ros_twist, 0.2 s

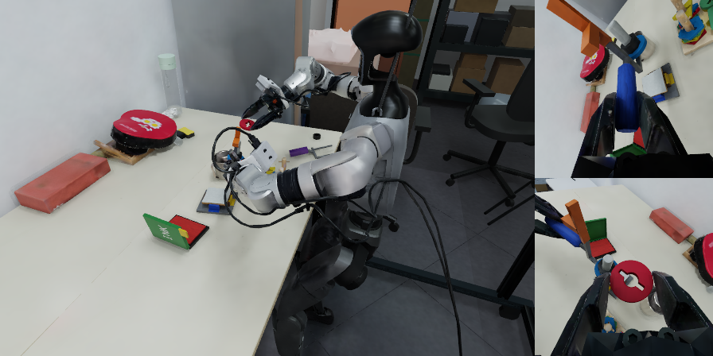R 312 39 241, 62 62 -49, 77 -60 22, 44. L 295 194 193, 59 -71 -38, -59 -6 -81, 20. Camera -16 792 627, 28 -77 -57, -94 -35 0

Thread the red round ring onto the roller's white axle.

right_twist: {linear: {x: -0.004, y: 0.116, z: 0.028}, angular: {x: -0.08, y: -0.34, z: 0.08}}
right_gripper: {position: 0.025}
left_twist: {linear: {x: 0.000, y: 0.000, z: 0.000}, angular: {x: 0.00, y: 0.00, z: 0.00}}
left_gripper: {position: 0.008}
